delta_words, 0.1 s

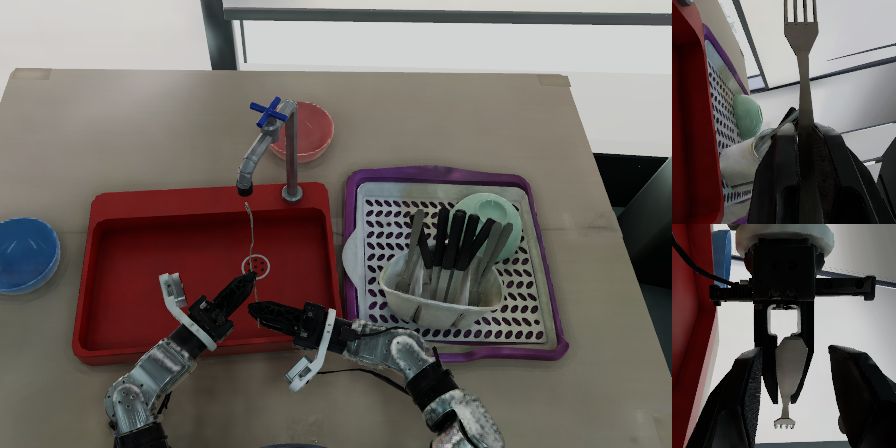R -69 747 318, -97 -11 24, 6 -98 -21, 38. L -83 740 364, 63 -11 77, 8 -98 -20, 9. Camera 885, 5 85 53, 100 -6 0

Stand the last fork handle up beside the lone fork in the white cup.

R left 3 away 1 tipaway 0 open 1 L right 0 close 9
